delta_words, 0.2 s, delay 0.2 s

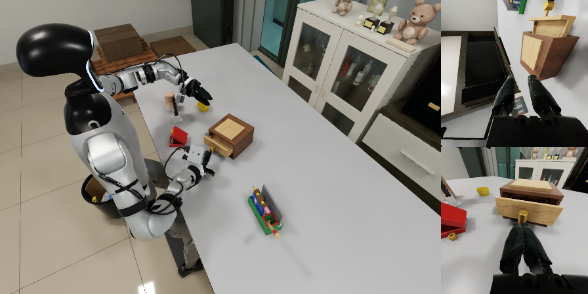R -45 665 565, 42 19 89, 90 -1 -43, 0. L -45 548 725, 78 38 -50, -32 93 21, 20. Camera 719, 0 74 67, 100 0 0

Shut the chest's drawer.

R right 15 up 4 away 15 tipaway 1 cw 1 L right 0 tipaway 0 close 1
